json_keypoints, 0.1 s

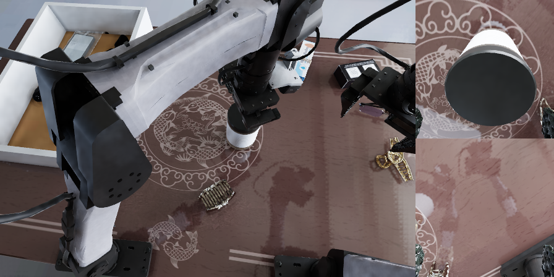R 250 -262 202, -1 0 -100, -68 -74 1, 93. L 311 -46 151, 4 5 -100, -90 -44 -6, 94. Camera 48 -11 571, 40 7 -91, 9 -100 -4
{"right": {"points": [251.9, -261.1, 321.8, 288.5, -219.8, 201.2, 212.1, -303.3, 202.5]}, "left": {"points": [306.0, -51.9, 270.3, 260.1, -70.8, 147.1, 362.3, -20.7, 154.1]}}

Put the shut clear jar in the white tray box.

{"right": {"points": [251.9, -261.1, 321.8, 288.8, -219.6, 201.2, 211.9, -303.5, 202.5]}, "left": {"points": [303.9, -54.7, 270.1, 252.9, -79.0, 149.9, 355.0, -29.1, 150.2]}}
